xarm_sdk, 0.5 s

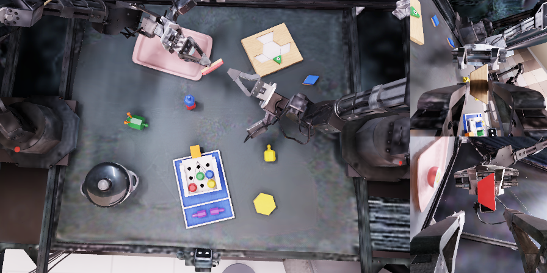R 148 -54 125, 43 90 0, -31 15 94, 49. L 170 8 130, -48 -88 -7, -35 12 93, 25. Camera -104 4 708, 15 1 -99, 4 -100 0
right.set_servo_cartesian([147.7, -54.4, 125.5, 90.0, 20.0, 154.7])
right.set_gripper_position(608)
left.set_servo_cartesian([170.4, 7.9, 130.1, 94.2, -21.3, -30.0])
left.set_gripper_position(306)

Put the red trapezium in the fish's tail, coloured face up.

right.set_servo_cartesian([149.7, -42.2, 125.3, 89.7, 20.2, 155.2])
right.set_gripper_position(615)
left.set_servo_cartesian([172.5, 16.2, 126.0, 89.9, -19.3, -25.3])
left.set_gripper_position(177)
